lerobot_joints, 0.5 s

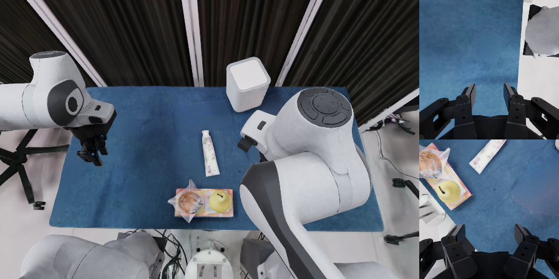R joints 22 -45 2 -161 3 117 -83, 283 -119 275, 1 3 -100, 86 -50 -1, 70. L joints -9 -15 29 -148 13 109 50, 287 380 187, -43 -4 -90, -90 -9 43, 40. Camera 116 -1 863, 36 6 -93, 10 -99 -2
{"right_j1.pos": 21.9, "right_j2.pos": -45.1, "right_j3.pos": 2.4, "right_j4.pos": -160.8, "right_j5.pos": 3.4, "right_j6.pos": 117.4, "right_j7.pos": -83.1, "right_grip.pos": 83, "left_j1.pos": -9.1, "left_j2.pos": -14.8, "left_j3.pos": 29.2, "left_j4.pos": -147.6, "left_j5.pos": 13.0, "left_j6.pos": 108.6, "left_j7.pos": 49.8, "left_grip.pos": 47}

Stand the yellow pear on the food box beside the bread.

{"right_j1.pos": 21.2, "right_j2.pos": -43.6, "right_j3.pos": 1.7, "right_j4.pos": -158.7, "right_j5.pos": 1.5, "right_j6.pos": 115.0, "right_j7.pos": -84.3, "right_grip.pos": 83, "left_j1.pos": -9.1, "left_j2.pos": -14.8, "left_j3.pos": 29.2, "left_j4.pos": -147.6, "left_j5.pos": 13.0, "left_j6.pos": 108.6, "left_j7.pos": 49.8, "left_grip.pos": 47}
